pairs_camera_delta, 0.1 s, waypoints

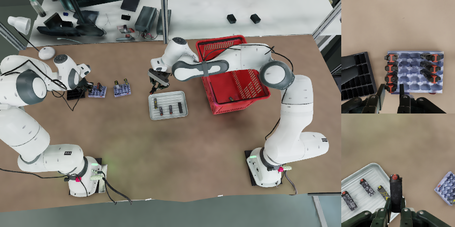R -97 -154 1144, -41 55 73, -83 -56 -5, 19. L -569 -162 1284, -1 34 94, 100 4 0, 27. Camera 1166, -1 -41 -91

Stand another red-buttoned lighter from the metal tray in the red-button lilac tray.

R: position x=-51 y=-12 z=-34 rotation rx=-20.7 ry=-3.3 rz=+20.9 grip=-19 | L: position x=+4 y=-3 z=-5 rotation rx=-0.5 ry=+1.6 rz=-0.3 grip=+4
